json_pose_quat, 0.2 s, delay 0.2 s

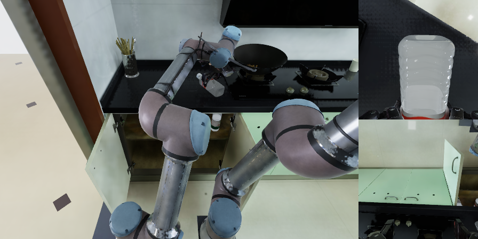R 146 -548 397, 49 -11 -87, 5 99 -10, 88. L 633 -193 77, 30 16 -94, -47 88 0, 59. Camera -255 -2 583, 75 -2 -66, -2 -100 1
{"right": {"position": [0.146, -0.548, 0.397], "rotation": [0.253, 0.012, 0.966, -0.055], "gripper": 0.088}, "left": {"position": [0.633, -0.193, 0.077], "rotation": [0.167, -0.239, 0.956, 0.043], "gripper": 0.059}}

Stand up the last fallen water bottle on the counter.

{"left": {"position": [0.631, -0.177, 0.098], "rotation": [0.362, -0.159, 0.918, 0.001], "gripper": 0.019}}
